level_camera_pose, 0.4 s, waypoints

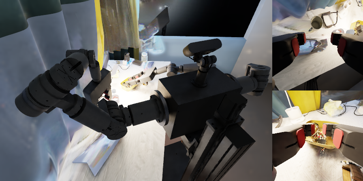R -77 925 1177, -80 54 27, 37 9 92, 38. L -224 761 721, -8 95 29, 53 -21 82, 106. Camera 981, 0 66 75, 100 0 0
R481731544420554527537509592038 L444690430492595529553479582106

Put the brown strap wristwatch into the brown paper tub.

R482728544420553526536510593036
